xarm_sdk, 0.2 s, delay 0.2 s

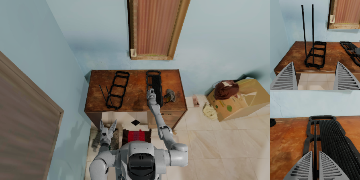R 780 -150 42, 81 -4 -59, -5 -100 0, 18. L 340 265 273, 93 1 -37, 1 -100 1, 119. Camera -97 30 1513, 52 0 -85, -1 -100 -1
right.set_servo_cartesian([780.0, -150.3, 42.3, -179.8, -54.1, -2.8])
right.set_gripper_position(125)
left.set_servo_cartesian([339.8, 264.6, 273.1, 179.0, -68.1, 1.8])
left.set_gripper_position(840)

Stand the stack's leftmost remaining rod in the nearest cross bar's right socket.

right.set_servo_cartesian([780.9, -148.2, 36.4, -179.9, -54.3, -2.6])
right.set_gripper_position(129)
